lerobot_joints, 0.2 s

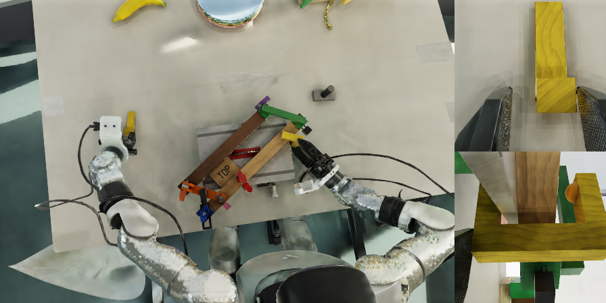R joints -42 -68 84 -14 -25 15 -45, 295 -89 79, 77 63 1, -1 0 100, 69. L joints -66 60 -101 66 -102 12 -34, 380 350 25, 64 -8 -76, -13 -99 0, 33. Camera 176 101 833, 16 -2 -99, -10 -99 0
{"right_j1.pos": -41.6, "right_j2.pos": -67.9, "right_j3.pos": 84.3, "right_j4.pos": -14.4, "right_j5.pos": -24.9, "right_j6.pos": 15.4, "right_j7.pos": -44.6, "right_grip.pos": 84, "left_j1.pos": -65.9, "left_j2.pos": 60.4, "left_j3.pos": -101.0, "left_j4.pos": 66.5, "left_j5.pos": -102.3, "left_j6.pos": 12.1, "left_j7.pos": -33.8, "left_grip.pos": 41}

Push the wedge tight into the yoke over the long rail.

{"right_j1.pos": -41.6, "right_j2.pos": -67.9, "right_j3.pos": 84.3, "right_j4.pos": -14.4, "right_j5.pos": -24.9, "right_j6.pos": 15.4, "right_j7.pos": -44.6, "right_grip.pos": 34, "left_j1.pos": -66.3, "left_j2.pos": 60.4, "left_j3.pos": -101.1, "left_j4.pos": 66.1, "left_j5.pos": -102.4, "left_j6.pos": 12.9, "left_j7.pos": -33.3, "left_grip.pos": 0}
